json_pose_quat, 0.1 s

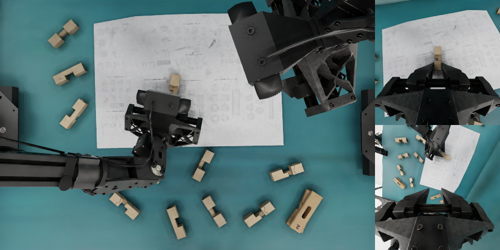R 87 -118 266, -12 24 -96, 95 32 -4, 35. L 64 43 18, 68 -13 -72, -19 -98 0, 19. Camera -4 6 698, 2 0 -100, 1 -100 0
{"right": {"position": [0.087, -0.118, 0.266], "rotation": [0.119, -0.580, -0.803, -0.062], "gripper": 0.035}, "left": {"position": [0.064, 0.043, 0.018], "rotation": [0.037, 0.924, -0.088, 0.369], "gripper": 0.019}}

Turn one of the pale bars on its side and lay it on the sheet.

{"right": {"position": [0.087, -0.117, 0.265], "rotation": [0.118, -0.581, -0.803, -0.060]}, "left": {"position": [0.064, 0.044, 0.015], "rotation": [0.037, 0.922, -0.094, 0.375], "gripper": 0.000}}
